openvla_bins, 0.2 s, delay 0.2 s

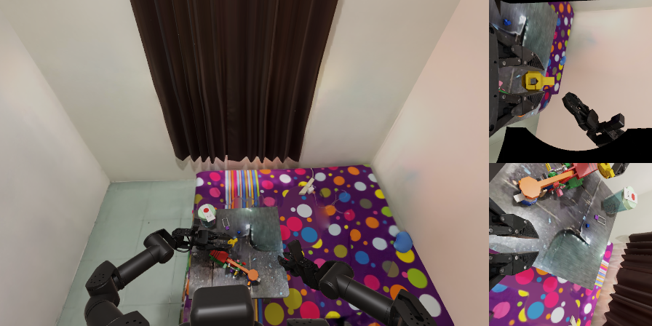R 185 441 1181, -35 7 94, 86 -37 35, 24. L -69 377 1186, 97 15 20, 8 60 -80, 39. Camera 1335, 2 -65 -76

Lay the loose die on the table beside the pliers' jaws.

128 128 128 128 128 128 57 147 125 136 135 97 156 0
